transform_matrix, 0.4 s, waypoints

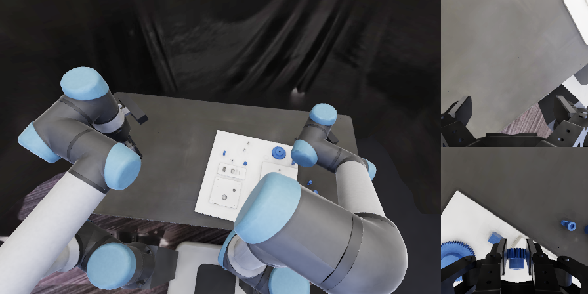R 441 -350 85, -9 -9 -99, -88 -45 12, 20. L 324 255 297, -3 0 -100, -66 -75 2, 85. Camera 40 -42 951, 44 3 -90, 10 -100 2
right matrix: 0.462 -0.883 -0.087 0.441 -0.886 -0.454 -0.092 -0.350 0.042 0.120 -0.992 0.085; gripper: 0.020
left matrix: 0.749 -0.662 -0.032 0.324 -0.662 -0.749 -0.001 0.255 -0.023 0.022 -1.000 0.297; gripper: 0.085

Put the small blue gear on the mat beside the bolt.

right matrix: 0.466 -0.869 -0.164 0.432 -0.852 -0.491 0.179 -0.396 -0.237 0.056 -0.970 0.070; gripper: 0.000
